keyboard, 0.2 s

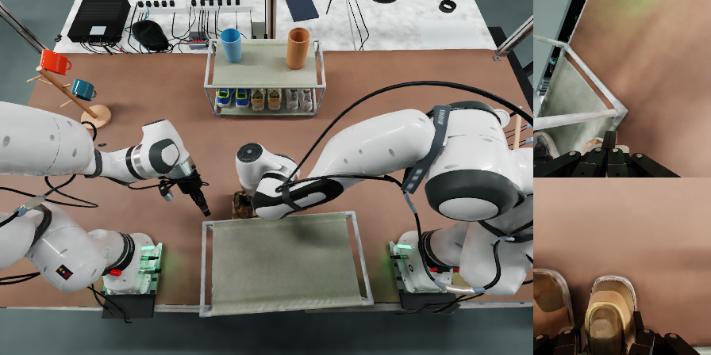R -40 896 213, 3 98 -17, 100 -2 3, 48. L -228 836 180, 27 77 -58, -51 63 59, 0. Camera 932, -1 94 35, 100 1 0

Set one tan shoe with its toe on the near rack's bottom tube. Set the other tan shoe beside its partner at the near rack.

R> x40
